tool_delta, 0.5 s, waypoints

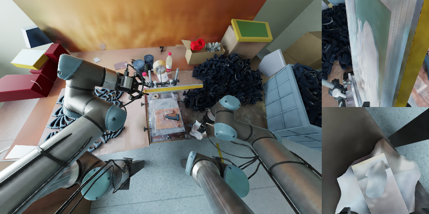R 290 659 187, -8 99 -7, -52 -10 -85, 82. L -75 401 315, 67 69 26, -22 53 -82, 36. Camera 741, 0 89 46, 100 0 0

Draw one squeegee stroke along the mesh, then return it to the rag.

R512498513511505462499 L500500500500500500499
